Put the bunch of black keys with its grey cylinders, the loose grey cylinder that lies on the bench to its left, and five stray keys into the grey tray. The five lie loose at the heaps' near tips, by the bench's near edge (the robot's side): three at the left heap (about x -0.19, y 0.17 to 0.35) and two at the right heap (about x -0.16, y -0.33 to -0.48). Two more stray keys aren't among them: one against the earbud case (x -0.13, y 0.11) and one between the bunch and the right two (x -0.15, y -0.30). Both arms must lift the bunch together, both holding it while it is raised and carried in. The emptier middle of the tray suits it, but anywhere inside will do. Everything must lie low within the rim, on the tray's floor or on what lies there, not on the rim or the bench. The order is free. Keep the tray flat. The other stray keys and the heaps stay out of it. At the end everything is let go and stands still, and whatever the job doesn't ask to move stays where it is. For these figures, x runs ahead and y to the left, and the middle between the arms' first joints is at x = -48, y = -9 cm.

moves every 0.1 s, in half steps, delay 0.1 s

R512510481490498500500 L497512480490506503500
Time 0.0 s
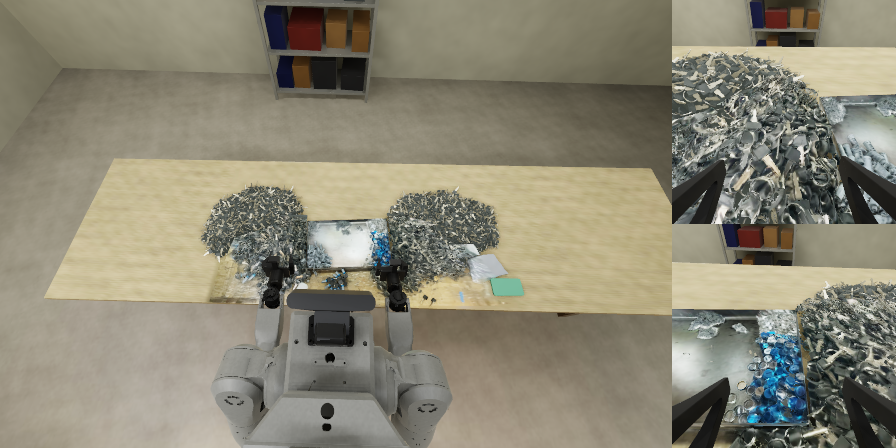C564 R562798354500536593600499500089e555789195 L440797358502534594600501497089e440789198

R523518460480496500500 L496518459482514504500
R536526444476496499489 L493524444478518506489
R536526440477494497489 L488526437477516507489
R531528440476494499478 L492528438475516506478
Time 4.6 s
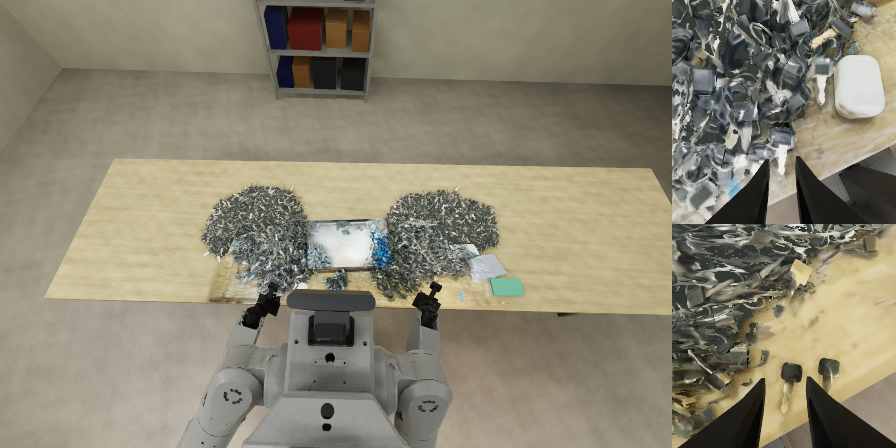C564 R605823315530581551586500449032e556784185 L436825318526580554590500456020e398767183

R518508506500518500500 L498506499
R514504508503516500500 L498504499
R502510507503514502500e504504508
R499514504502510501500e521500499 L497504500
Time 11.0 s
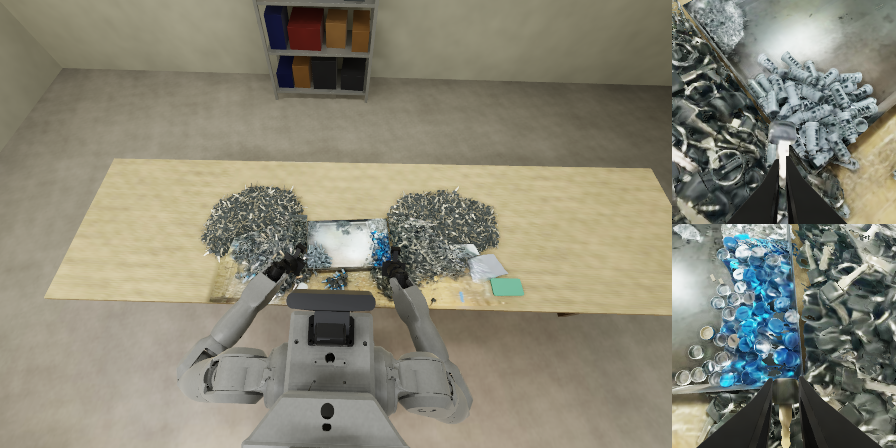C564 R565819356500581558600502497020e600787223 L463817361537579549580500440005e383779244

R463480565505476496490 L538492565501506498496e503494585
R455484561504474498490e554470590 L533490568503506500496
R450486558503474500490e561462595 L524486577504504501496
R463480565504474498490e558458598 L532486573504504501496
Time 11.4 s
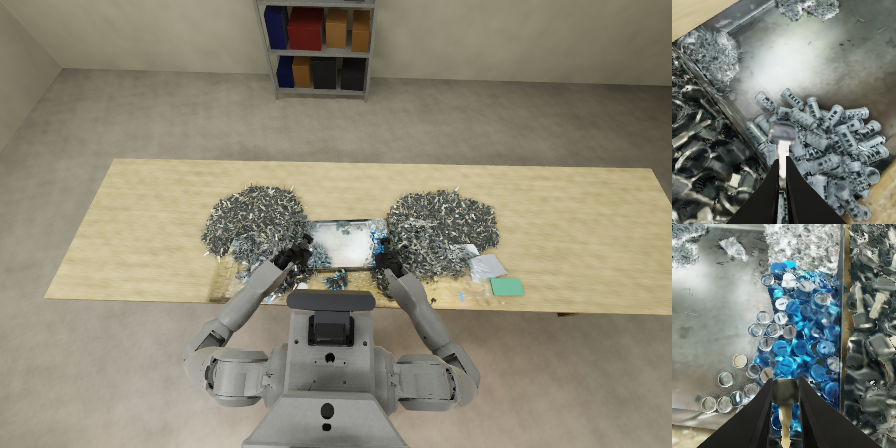C564 R555820366490581558599502514020e608783238 L470817372539579547577499436005e385779259

R465476574507476498490 L544492564503506500496e511486581
R455476574507474498490 L544494561501508498496e507478583
R453482567506474499490e527460599 L532490570504508498496e507476583
R451484563504476501490e530454599 L521486584507504500496
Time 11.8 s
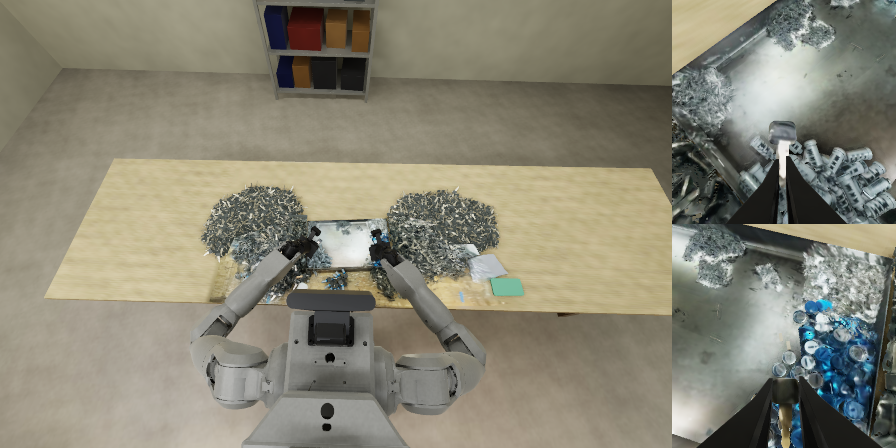C564 R547819377481580557595501531020e615778254 L479818381542579544574498432005e388778273

R457486565506474499490e526450601 L529490578504504501496
R458494574504472498490e515454602 L540504563501506498496e526482571
R454496576506472499490e503458601 L544516551500508497496e523480565
R465496559506478499490e503464578 L521506541
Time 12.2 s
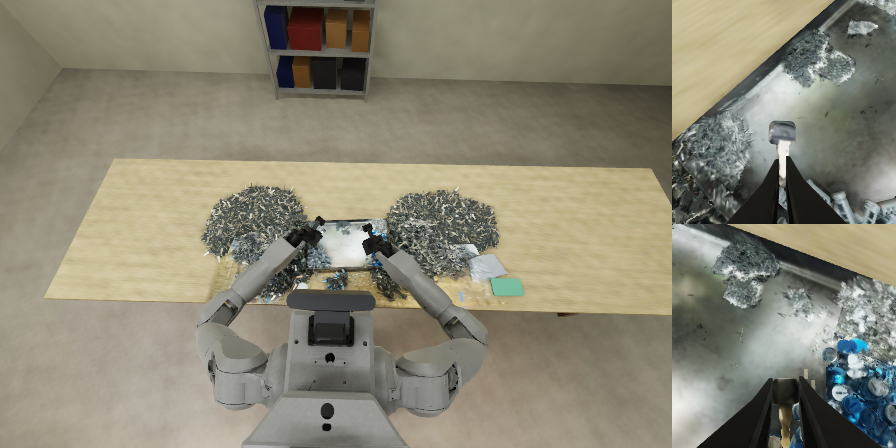C564 R538821385472580553590502544020e618772268 L484820394544579543571499429005e392775285

R473506548504486498490e496474560 L505506539
R485510539504494498490 L510518526
R487510530 L515528517e507490523
R479512517 L516526512e502488524
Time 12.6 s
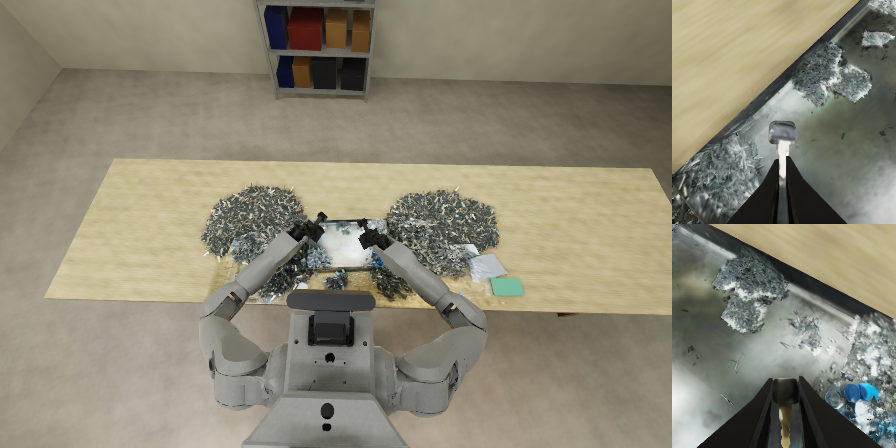C564 R535824393469580552586500551020e617768279 L486822400544578544571500429005e395773291

R476514505e499490522 L507516510
R482512504e504484521 L495500524
R490502510 L499502517
R503492522 L504510508
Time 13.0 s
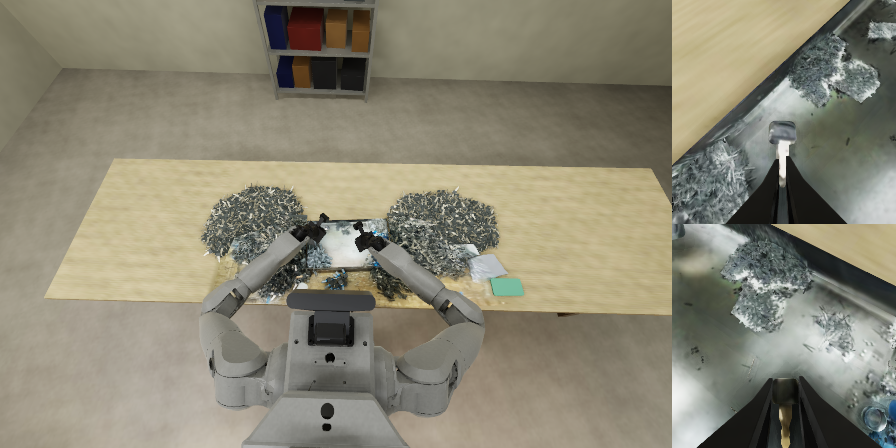C564 R531830392467581549585502553020e616767282 L487827402544579543571500429005e396772294

R496498515 L508514503e497490513
R492506507e503490512 L509512505e495486516
R488502503e505488514 L504502508
R492492504502498501514 L492492514504498501515
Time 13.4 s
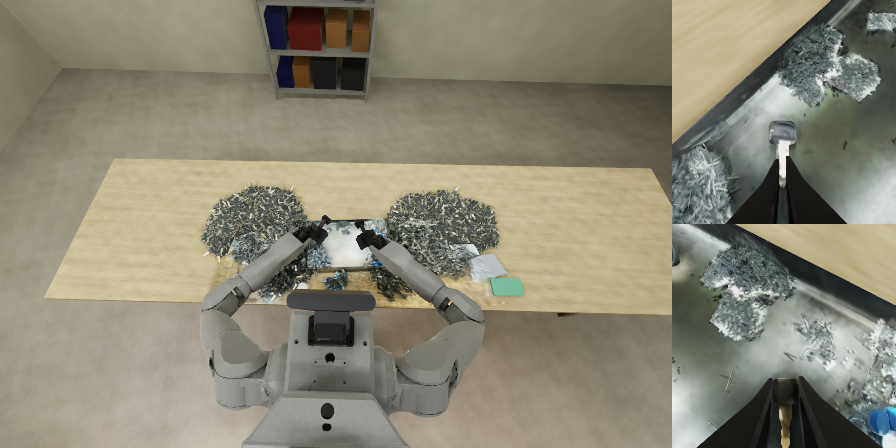C564 R532831395469580552585500552020e616767283 L489830401545579542570498428005e396771296

R498492503502498501514 L494494508503500500515
R496494499502498501513 L498498503503500500513
R496494499 L498498503
R497494500
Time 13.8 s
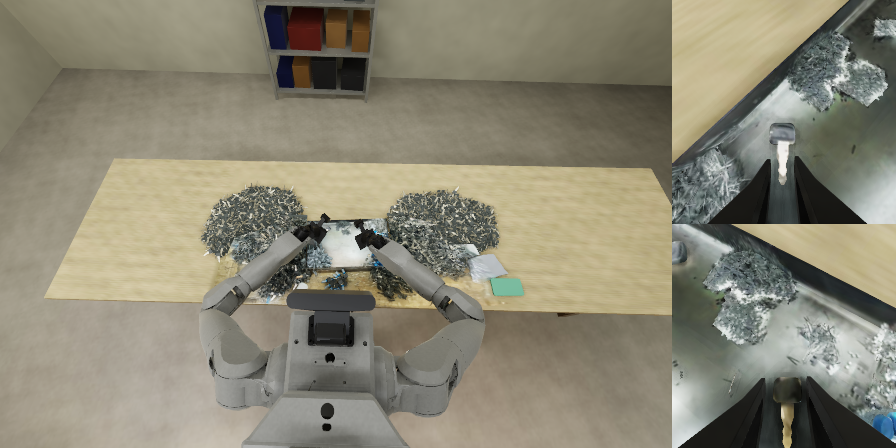C564 R532831395468579552585500552032e616766284 L488829403545578544570500429018e396770296

R497496500
R499496502
R497496500
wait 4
R505474494 L495476494
R511450489500502500500 L489450489
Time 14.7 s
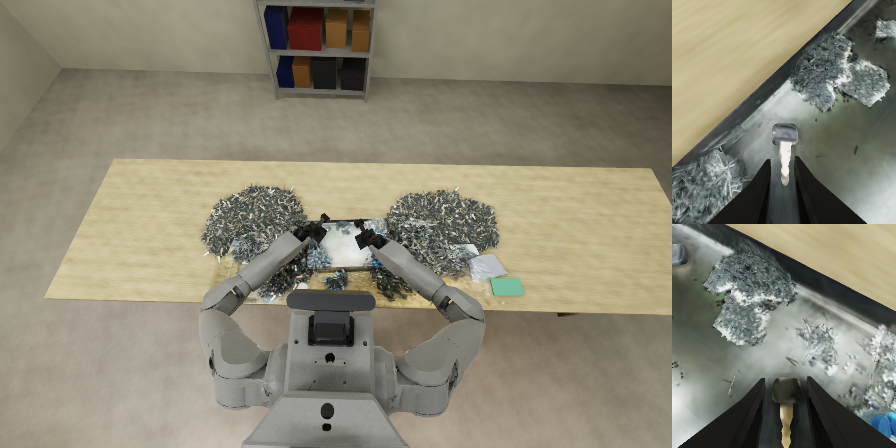C564 R531830395468579552585500553032e617765284 L488829403544578544570500429018e395770296

R527440475499512502500 L478440476500492500500
R542446469500522500500 L467446467499484502500
R547472448497522500500e543486455 L463468446496482499500e456496456
R546502427493520500500e545482451 L464494429493484500500e451494449
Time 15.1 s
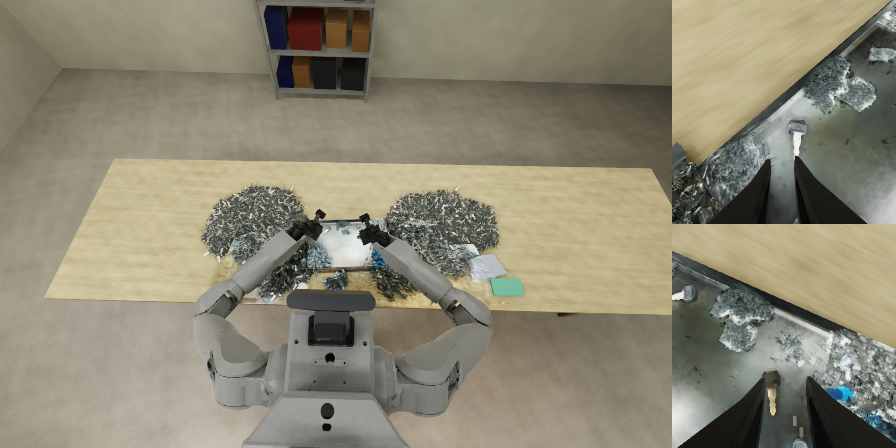C564 R537815394473577558590499543032e622763280 L483816401540577550576502435018e390769291

R554508430494522498500 L454502429494482501500
R561500444498524499500 L448500440499480502500
R555506441497522500500 L456506433497482500500e453490443
R554514433496522499500 L461514427496484499500e448480450
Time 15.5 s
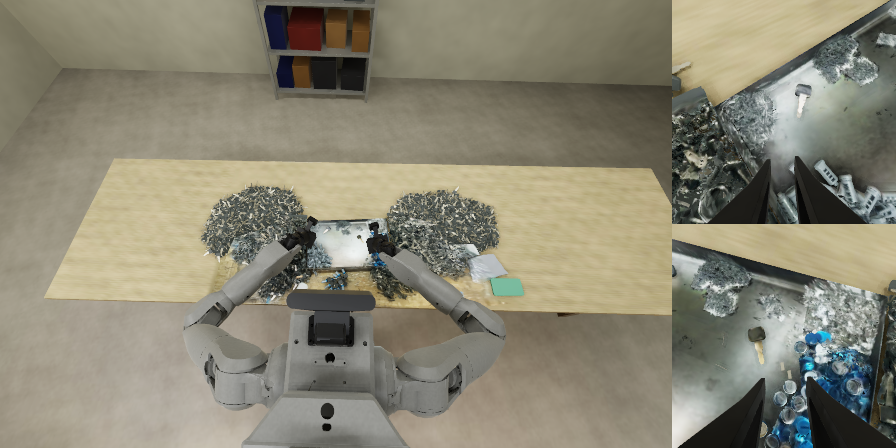C564 R547814383482578560596500529032e629760270 L474814390533578554585502447018e382769281

R556514434496524499500 L453508433497484500500
R553512435496524502500 L444500444500482500500
R555508439497522500500 L452506438498482499500
R558508438498522499500 L457510431496482499500e457472451
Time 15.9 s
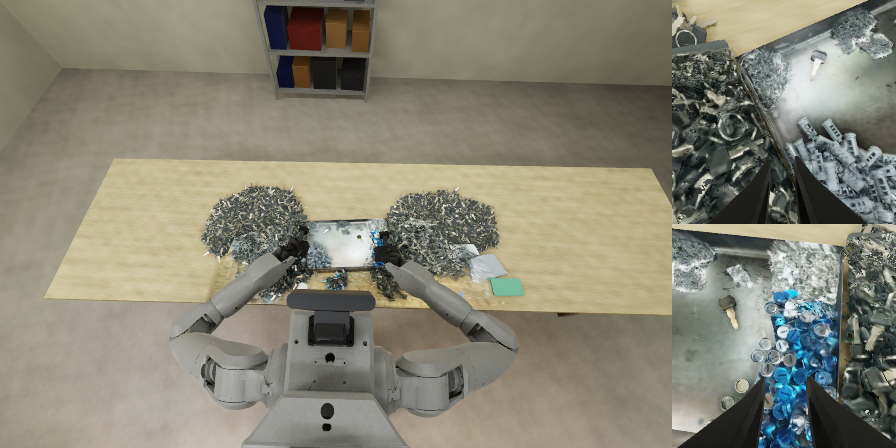C564 R557815371492579561599501512032e635757260 L464814379526578558591501458018e374766271

R556510437497522500500 L458512430494482501500e456468456
R556510437496524499500 L452504435497484500500
R557508436496524499500 L447494447502482501500
R555506439497522500500 L452506435497482500500
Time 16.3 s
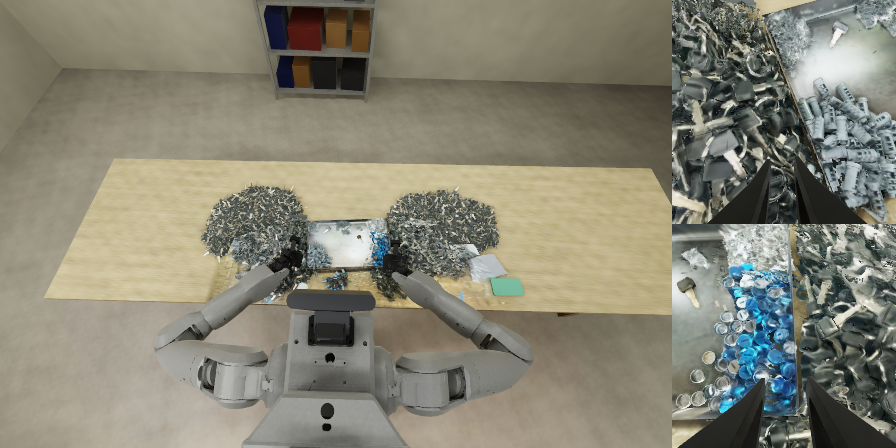C564 R568815361502579561600501495032e641752251 L455815367518578560595501470018e366761262

R556508437497522500500 L455512430496482499500
R560510438497524498500 L456510433496482499500
R558508438497524498500 L452506435497482500500e474474445
R556506437496522499500 L453504436497482500500e476474443
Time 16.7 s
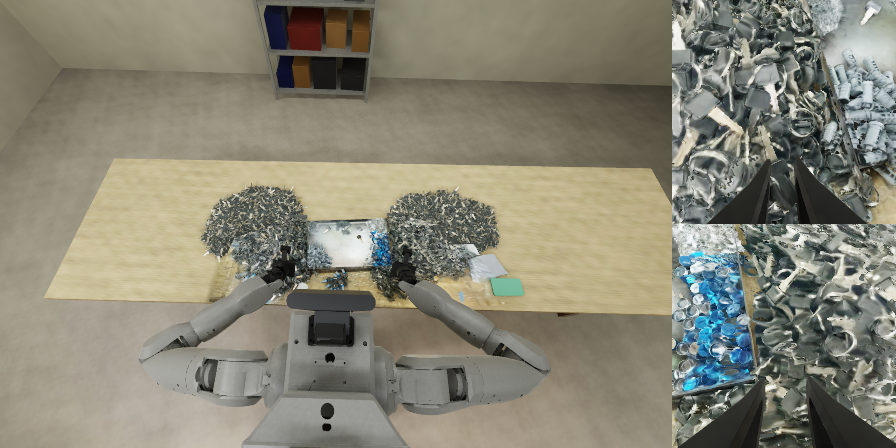C564 R579815351512579560598501479032e646743244 L446815356510579561599501483018e360755252

R556506437496522499500 L454508429496480499500
R559506440497524498500e533428487 L455512425494482501500
R560502442498524499500 L452510431496482502500
R560496445497524498500 L452504438497482500500
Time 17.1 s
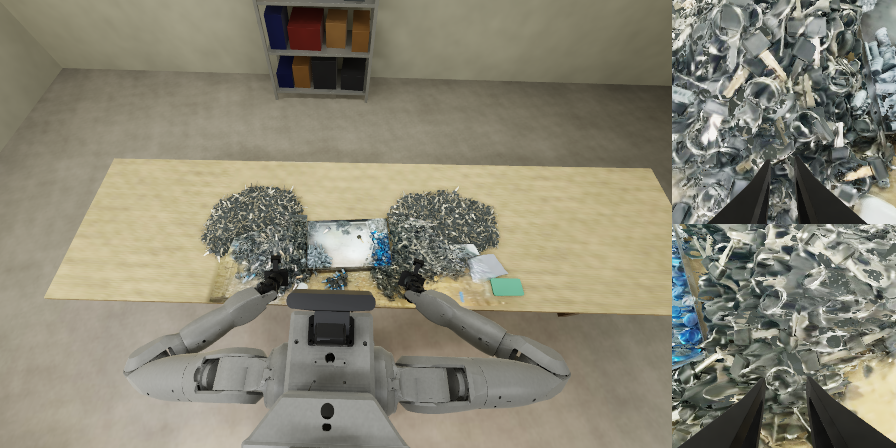C564 R589818337520581554593502463032e652732241 L437816344501579561600501497018e355749244

R564480466504524495500 L453502436497482500500
R564482466502524494500 L453506433497482500500e475450460
R560490458501524496500 L453506433497482500500e478450463
R557488458501524496500 L452508431496480499500
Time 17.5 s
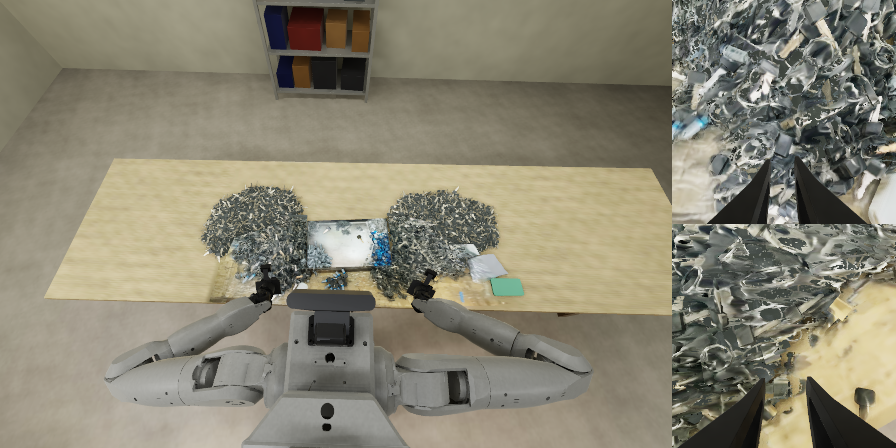C564 R601818327529582550586501449032e657718241 L427815335493578562600501510018e349738239

R556492457501518496500 L448512420494486501500e467418484
R554496456500512497500 L451514427494492501500
R536502467 L467508452e476434505
R530512468 L473516459
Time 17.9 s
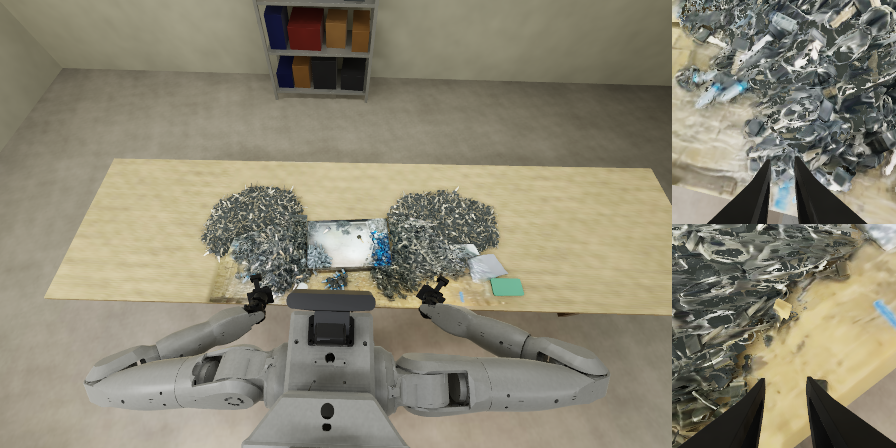C564 R611816320536580548580500440032e658708238 L419816324488579560598500519018e345727236

R525520471 L481522465
R524524468 L480522470
R528518474 L481518473
R519518485 L488518486
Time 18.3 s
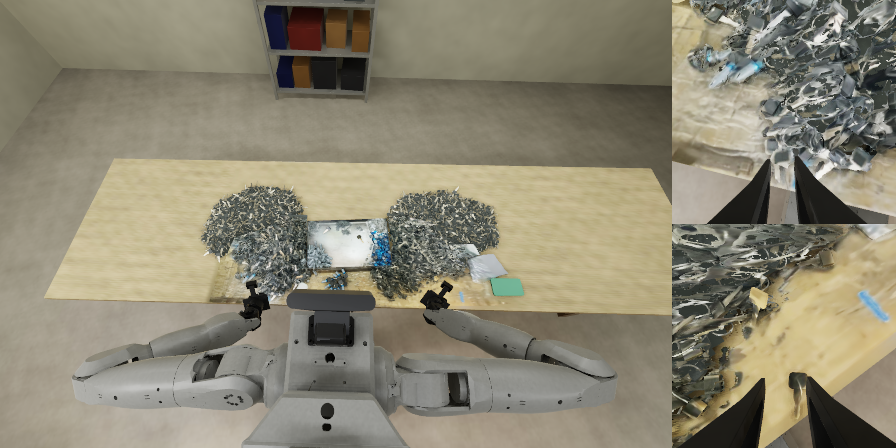C564 R614818315535581548580501440032e659705237 L415818318489580559598500519018e342720237

R509520492 L496520492
R503522492 L500520497
R499522494 L502520497
R498522496 L501518498
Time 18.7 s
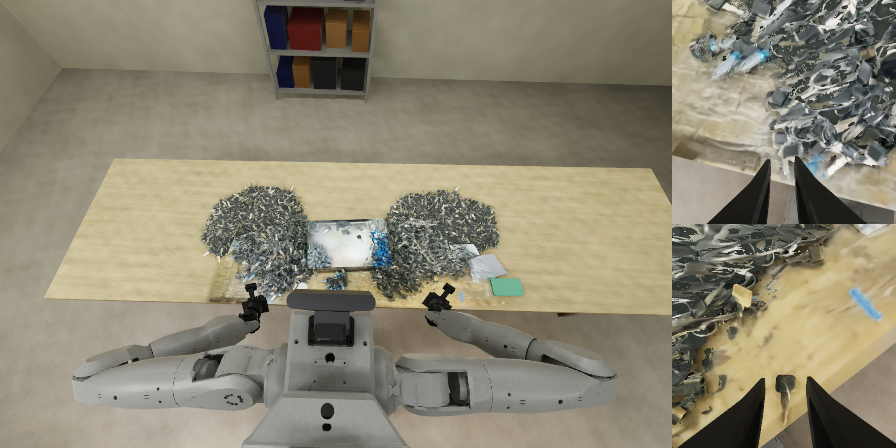C564 R617821314536581547579500439032e659705236 L414822316488580559598501519018e342720236

R500522497 L501516498
R498518496 L501514498
R499512494 L501508498
R501508496
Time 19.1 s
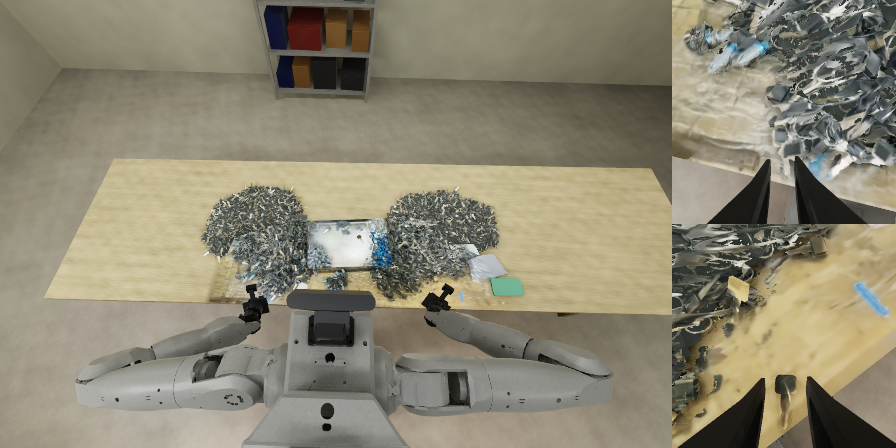C564 R617824313536581547579500439032e659707237 L414824316488580559598501519018e343723235

R500506497 Le503508490
R500506497 Le503508490
R500506497 L502504497
R501504496 L502506491
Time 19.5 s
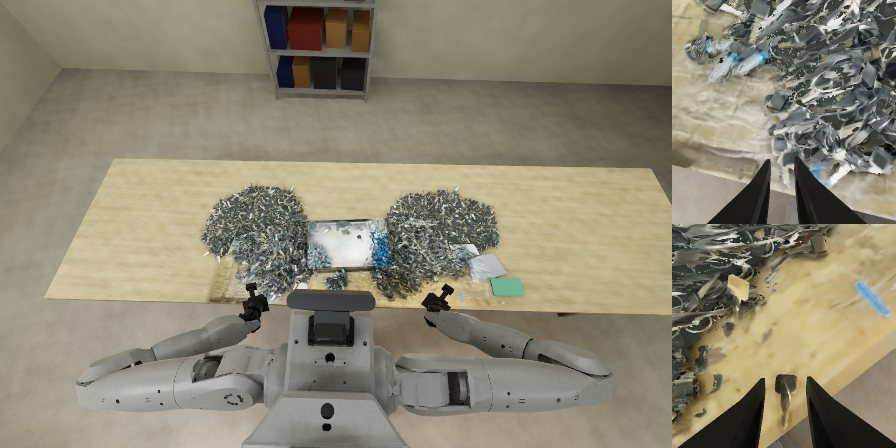C564 R617824313536581547579500439032e659707237 L414824317488579560598500519018e344723234

R500504497 L500500503
L499498504
hold
hold
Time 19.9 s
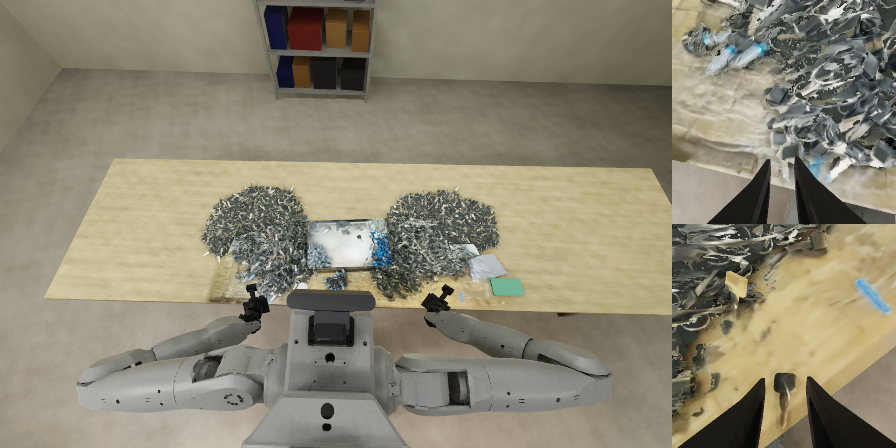C564 R616825313536581547579500439032e659707237 L414824317489580559598500519018e344724233

hold
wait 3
R500506500 L503506500500496500500
R500510500500502500500 L504512498500492500500
R500516497 L506514499500490500500
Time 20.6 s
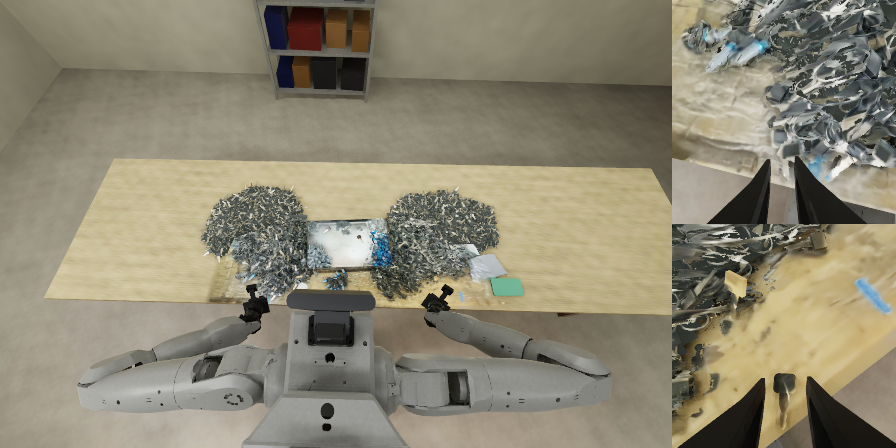C564 R617825313536581547579500439032e658708237 L414825316488580559598500520018e344725232

R497516498500504500500 L507512500502492501500
R498516496 L503512502502494501500
R497516498 L502514501
R498516499 L500514503e515526477
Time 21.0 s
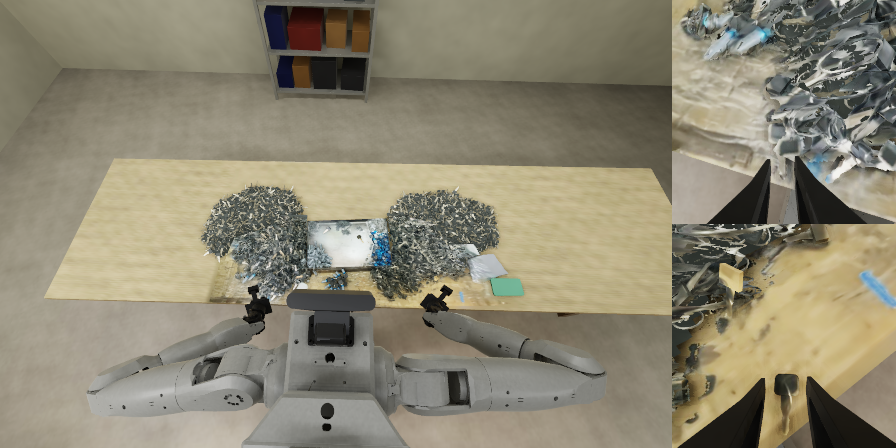C564 R616828313537581546578500438032e658711237 L415828315484580558597501525018e347732228

R501514498 L500510503500498500500e514524475
R498510499 L503510500
R498508499 L503514490
R498508499 L500510497
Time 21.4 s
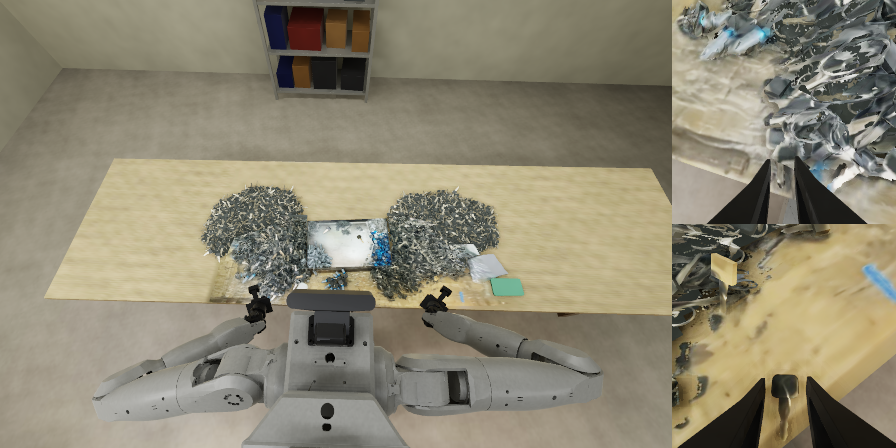C564 R617830313537581546578500437032e658712237 L415830316484580558597501526018e349735225

R500508497 L500508500
R500510497 L502508501
R501510498 L501508498e510514480
R500500500 L500500500
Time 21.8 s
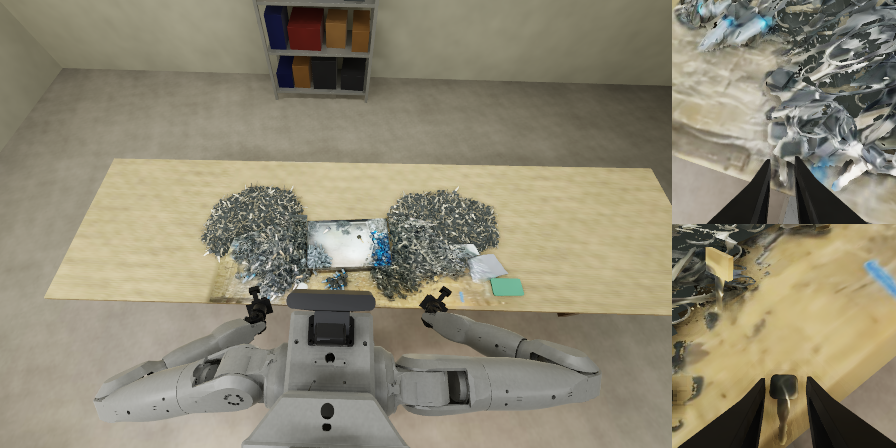C564 R617831313538580546578500437032e658713237 L415831316484580558597501526019e350736224

R500500500 L500500500
L502502494
hold
hold
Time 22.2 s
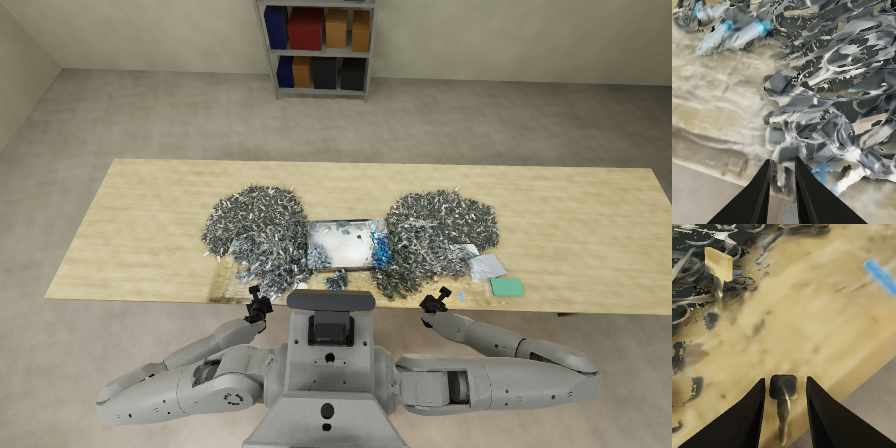C564 R617831313538580546578500437032e657714237 L415831317484580558596500526019e351738222

R500504500 L501498498499502502481
R500506500 L501498498499502502481
R500508500 L503500500500502500493
R500500500 L500500500
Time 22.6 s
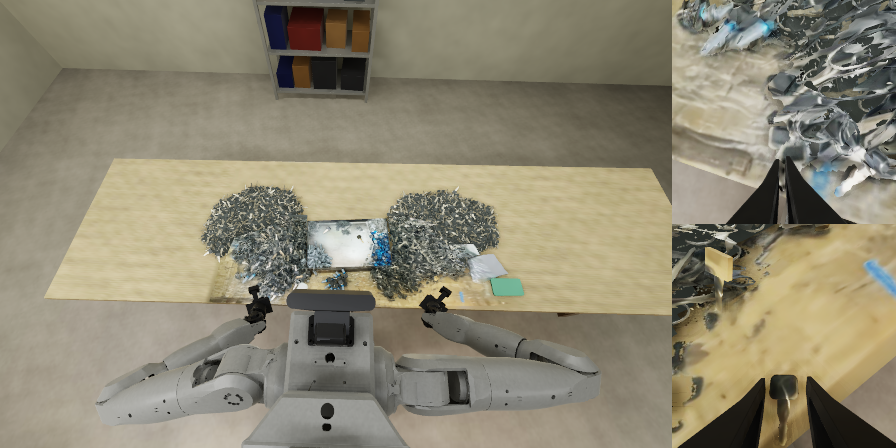C564 R617831313538580546578500437032e657714237 L414831316483579558596502526005e351738222

hold
hold
hold
R500502500500500500468
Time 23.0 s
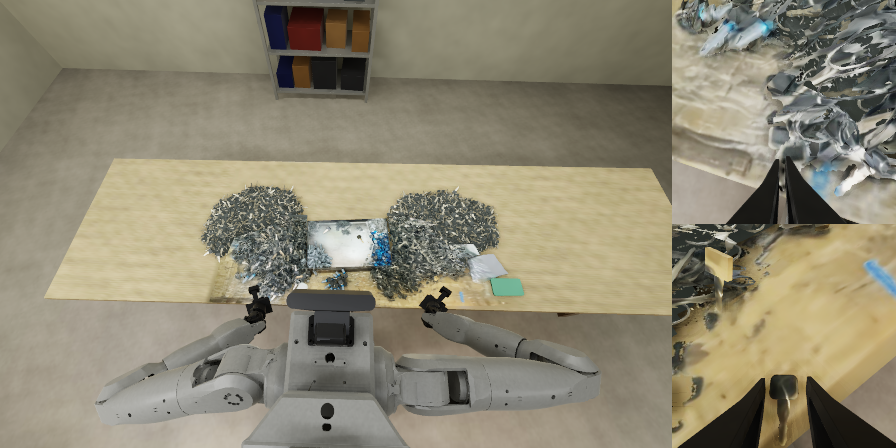C564 R617831313538580546578500437032e657714237 L414831316483580558597502526005e351737223

R500502500500500500468
R501500498500500500481
R498500499500500500481
R501500498498500499481
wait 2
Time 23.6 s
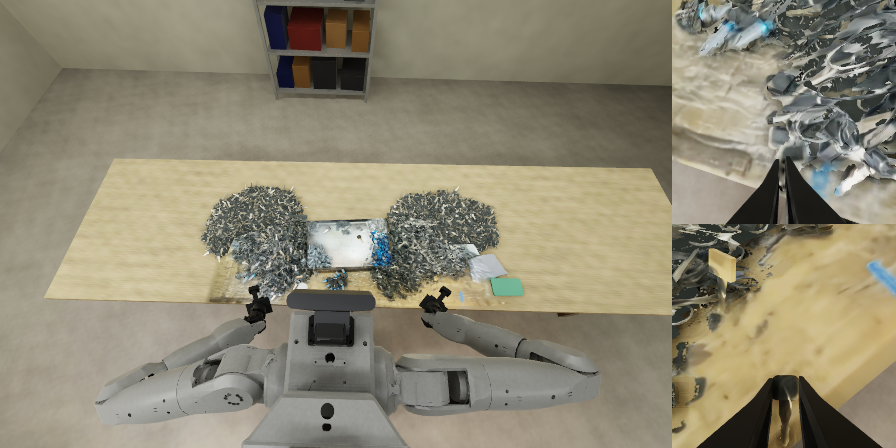C564 R617831313537580547578500437020e658713237 L414831316483580558597502526005e350737223

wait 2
R496476502 L502474504
R494452505 L505450506
R486436515 L514432518
R483432525503496500490 L522436524500502503496e498500509
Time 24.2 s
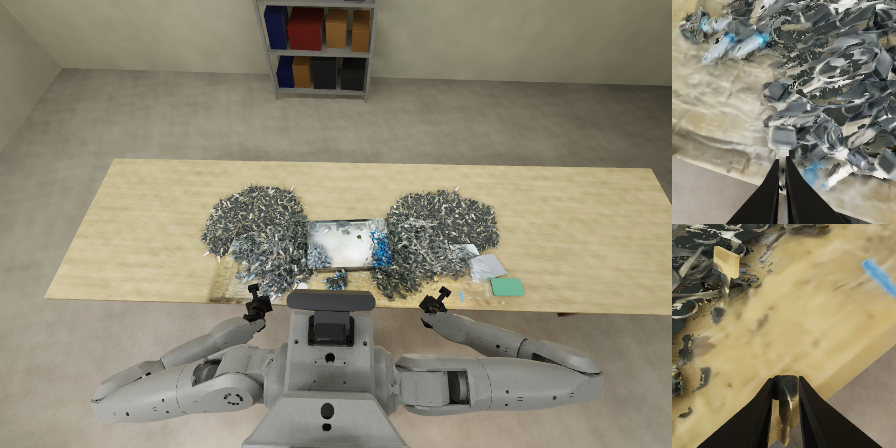C564 R615828312537581545578499437020e658712237 L415826318484580558597501526005e349735224

R470442540504488501490 L536450535502510501496e510524503
R459454544504480501490 L545462547504516498496
R454472550503478500490 L548478552503518500496
R449480554503478500490 L548482562504518501496e533566510
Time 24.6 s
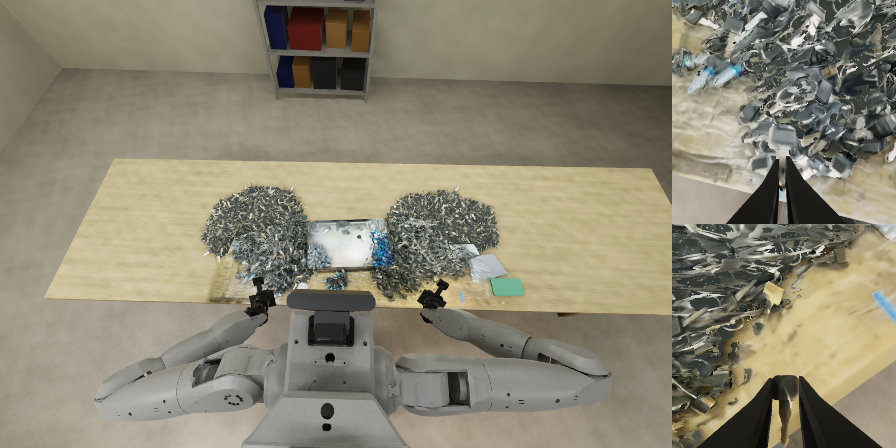C564 R610819318533581548583499445020e658709238 L423818323489581558599502517005e350738226

R442490556503476502490 L552486567506518499496e541576509
R442494556503476502490 L551494562504518498496
R446496554503478502490 L549498561503518500496
R446494557503478502490 L544492567504518501496e540564526
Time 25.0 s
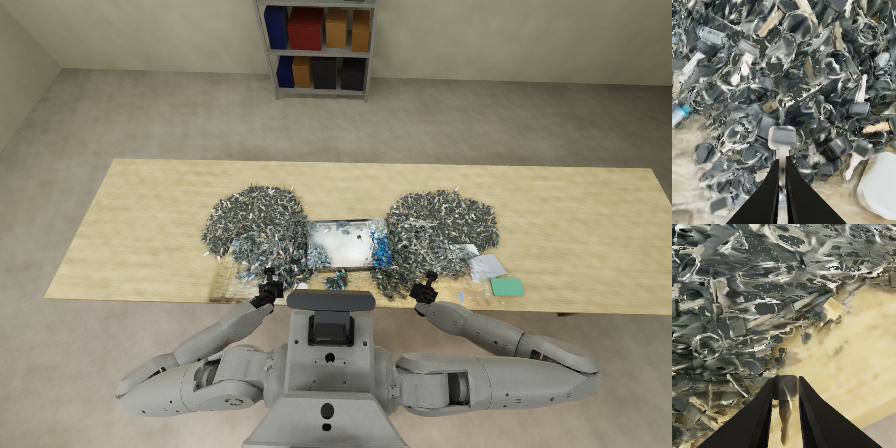C564 R600817327525581553591499459020e657715240 L433817333499581559600501501005e356750229

R446494557504478501490 L545490570506516499496e545566527
R446494557504478501490 L550494563504516498496
R443496557503478502490 L552498560503518500496
R443494557502478501490 L547492567504518501496
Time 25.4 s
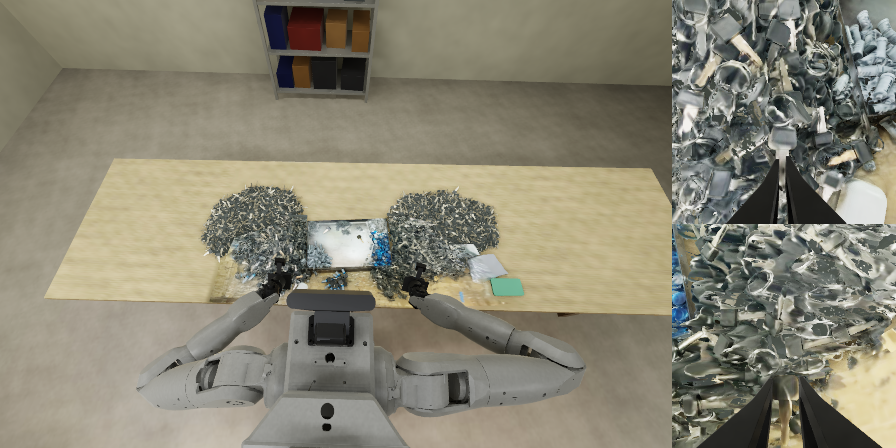C564 R590818336516581557596499473020e655723244 L444817343508580559599500487005e363760235

R445492559504478501490 L545488570506518502496e535540552
R445492559504478501490 L546490568504518501496e532534557
R447494555503478502490 L550494563503518500496
R448492558503478502490 L550492563503518500496
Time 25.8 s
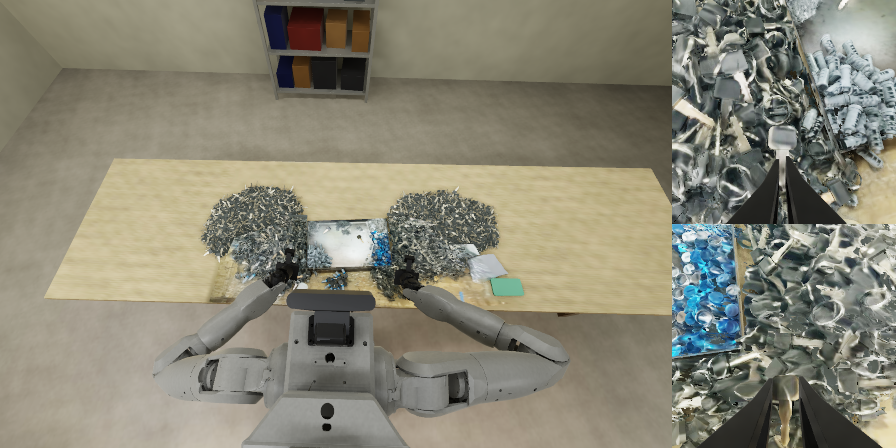C564 R579818345507581559599500489020e652731249 L453817354517580558596500473005e369767246

R448492558504478501490 L545488570507516500496
R446490560504478501490 L548488569507518500496e513500581
R443492557503478502490 L548492565504518501496e510492589
R446492557503478502490e471544531 L549490568504520501496e512488593
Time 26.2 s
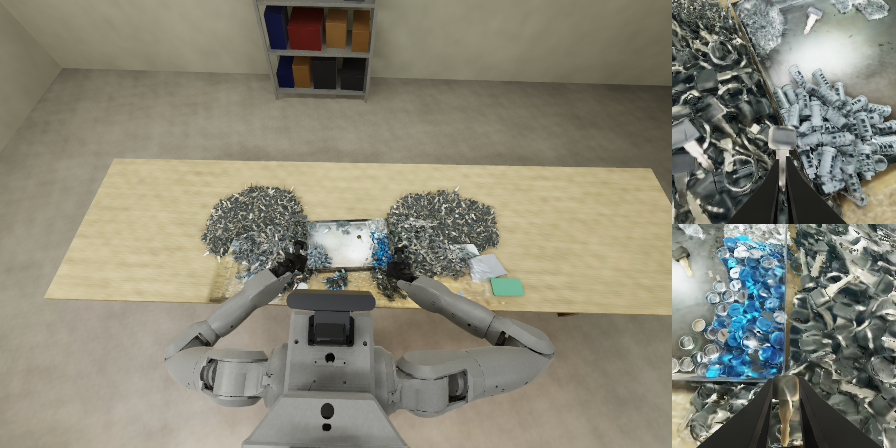C564 R569817355497580560600500505020e648739255 L464817364525579556592499460005e373769258

R446492557503478500490e471542531 L546488581506520502496e518488595
R446494554503478500490 L551484585506522502496e522488595
R440504545499476502490 L555486583506522502496e527486596
R444496553503478502490 L559486581504522501496e530484596
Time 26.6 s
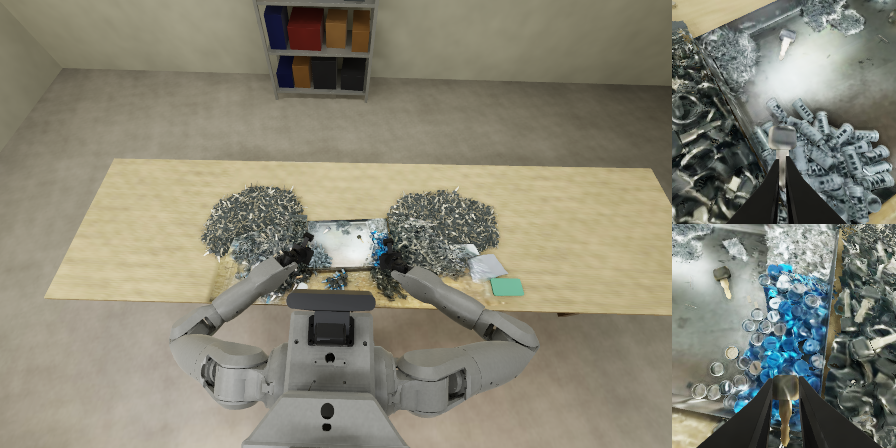C564 R559818365487580559598500521020e643746262 L472818373532579552586499448005e375767272

R450490562504478501490 L558488582504522501496e532482596
R449494559504478501490 L557488584507522500496e535480592
R449506554503478500490 L556498581507522500496e537478589
R449514549503480500490 L553504576507522500496e538480582
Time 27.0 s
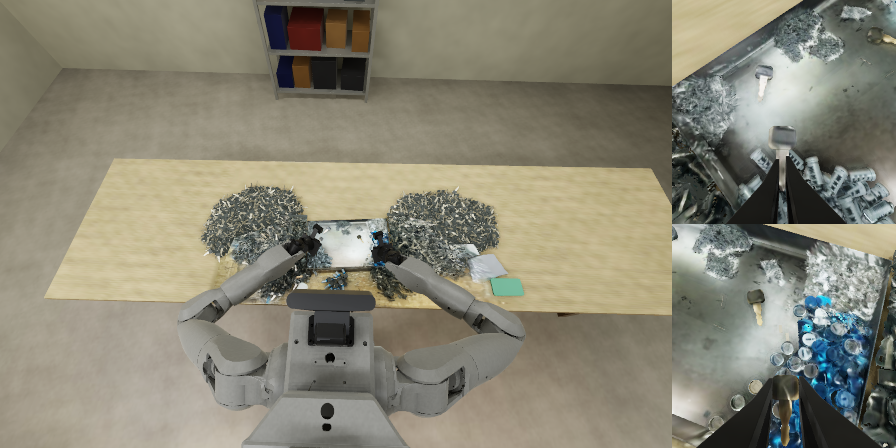C564 R549818375478579557593500536020e637750270 L482819384540579546577499436005e380765286

R466508534502488501490 L533500556506512499496
R478510529503494502490 L520506543504504501496
R487520520 L517518531
R490528520 L517532521
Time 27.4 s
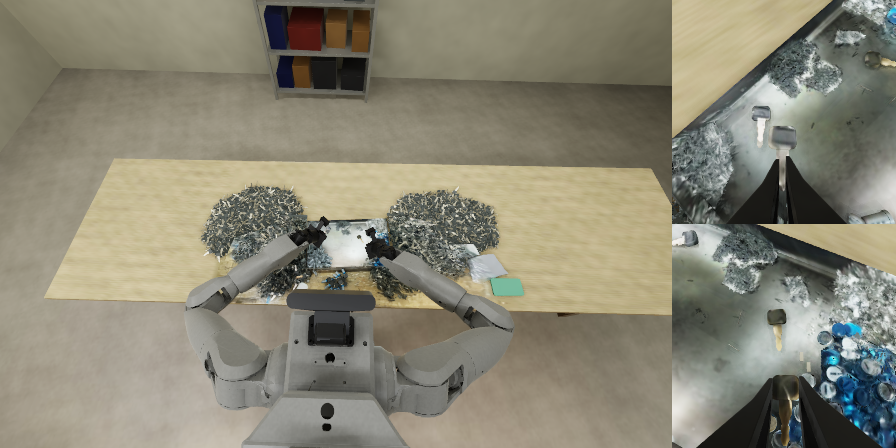C564 R543822380473579555590501544021e632754275 L488820394544578544571500430005e385762296

R483520515500498500490 L521524516e515492524
R485512513 L515516514e507488523
R490508513 L504508521
R496508512 L500500526507498500496
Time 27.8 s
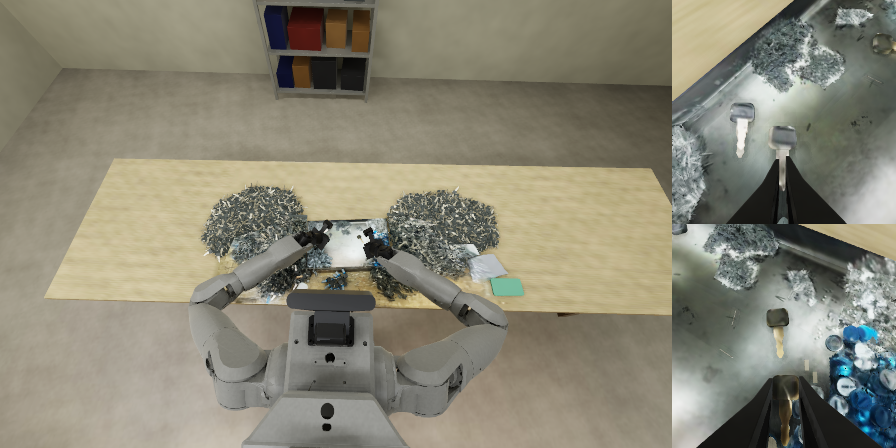C564 R541827382473579555590500544021e630756277 L491827393544579542570498429005e388762299

R494508508 L503508515
R494508508 L505512509
R494506508 L507514508
R495504506 L507508508e503492512
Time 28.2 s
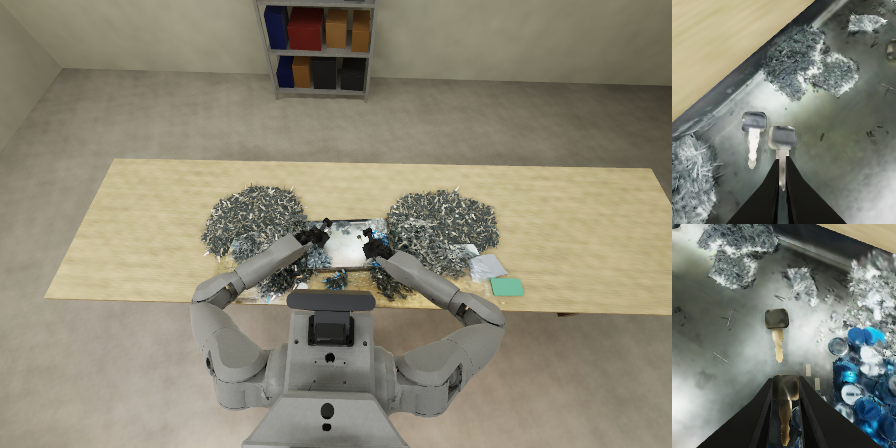C564 R541829383473579555590500544021e628757278 L491828396544579544571500429005e389763300

R495500506502500501514 L504504505503500500515e500490510
R496498505502500501514 L501494508503500500515
R499498504502498501513 L496490515504498501513
R499496504 L496494512
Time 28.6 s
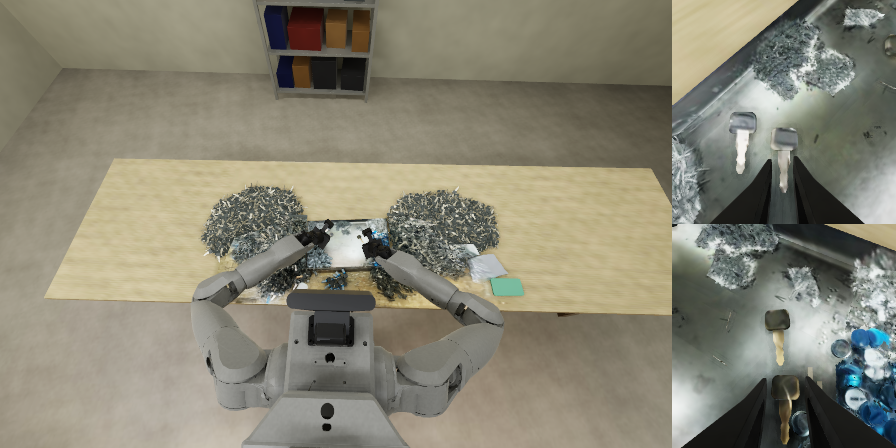C564 R540830383473579555590500544031e628758278 L493830395545579543570499429017e390762302

R500496503 L497498508
R502494504 L498500503
R500496503
hold
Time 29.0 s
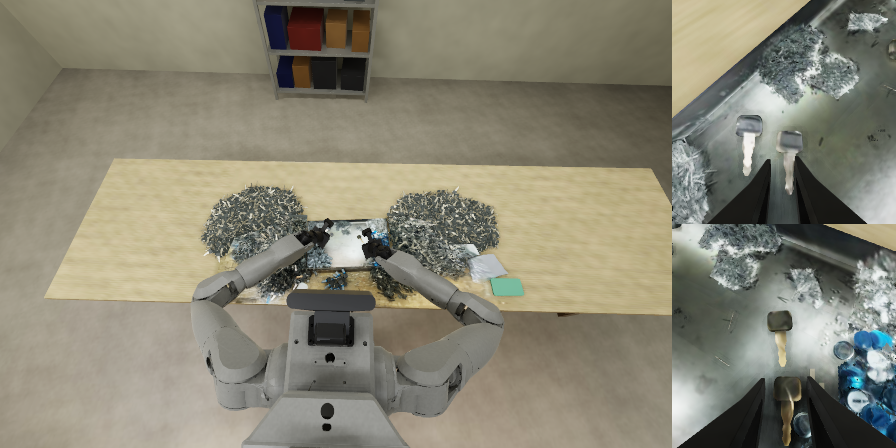C564 R540830383472579555589500545033e628758278 L492829396544578544571500429018e389762302

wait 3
R497482498 L495474494
R491464495 L491450488
R481454488497498498500 L477438475
R477450487495496496500 L467444464500498500500
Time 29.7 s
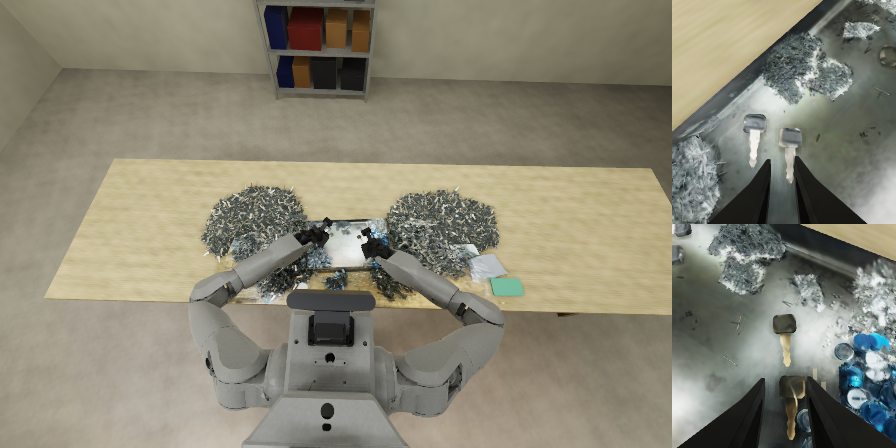C564 R538826382472579554589500545033e628757279 L491824395544578545571501429018e387760301

R468456483495494496500 L455464450
R461466478494494498500 L452482441e440470464
R455478473494496498500 L450500431496498502500e439468461
R448484470494496498500 L449502435
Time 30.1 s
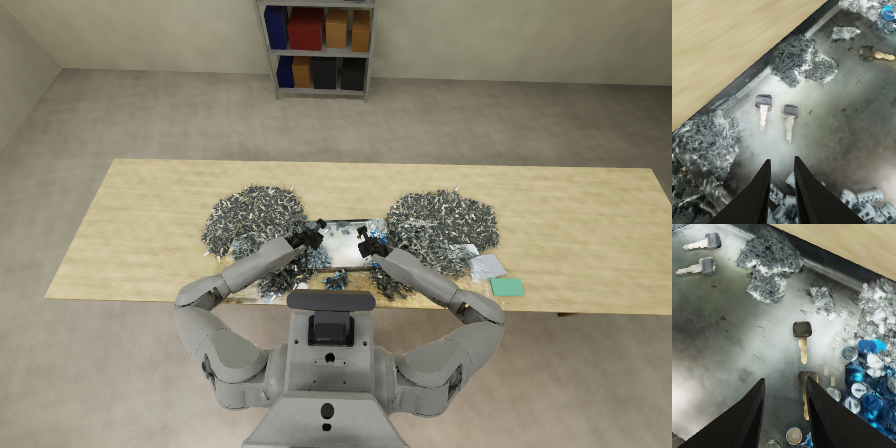C564 R534819379473582551588499547033e628756281 L484816387543578546572501430018e377755295

R442490468494494498500e485500526 L448498443499496502500
R442496468494492498500e485496529 L448500440
R447494474496494499500 L450504434
R449488481497496498500 L450506434497498500500
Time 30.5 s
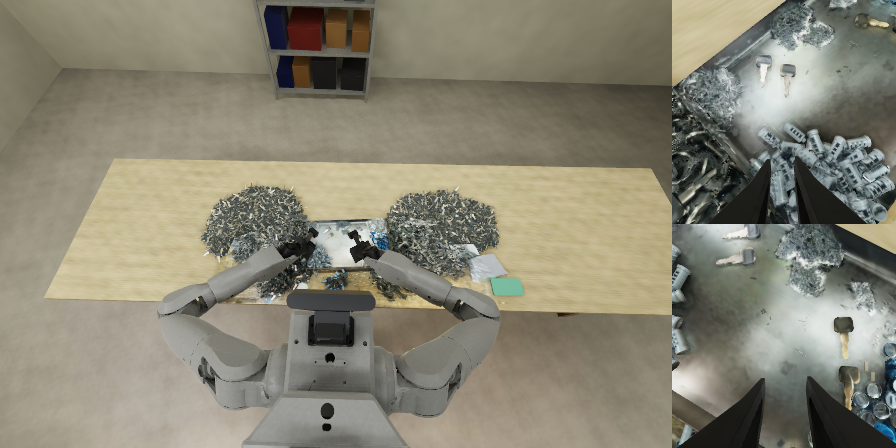C564 R524818373474584547586499550033e625757284 L474815376541578547573502432018e367750287

R445496470494494498496 L449506435
R441498465494492498500e480498533 L449504435497498500500
R443500466494494498495e481492538 L449502435497496500500
R447494474494494498500 L447504434
